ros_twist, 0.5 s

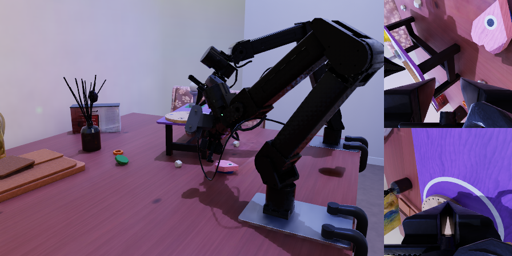R 404 3 141, 51 31 -80, -77 -26 -58, 0. L 256 164 95, 63 -58 -52, -7 62 -78, 38. Camera -182 944 362, 52 -81 -25, -84 -54 0

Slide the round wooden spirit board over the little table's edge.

right_twist: {linear: {x: 0.000, y: 0.001, z: 0.000}, angular: {x: 0.00, y: 0.01, z: 0.01}}
right_gripper: {position: 0.000}
left_twist: {linear: {x: 0.116, y: 0.042, z: 0.028}, angular: {x: -0.94, y: 0.15, z: -0.46}}
left_gripper: {position: 0.036}
